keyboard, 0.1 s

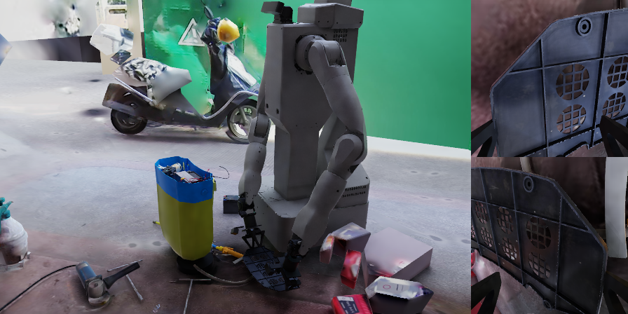R 97 1079 1713, 22 79 -57, -33 61 72, 90. L 202 1086 1462, -20 94 28, -29 -33 90, 90. Camera 1176, 0 34 94, 100 0 0

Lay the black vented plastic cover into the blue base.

R> a1 r3 w1 x1 L> r3 w1 x1
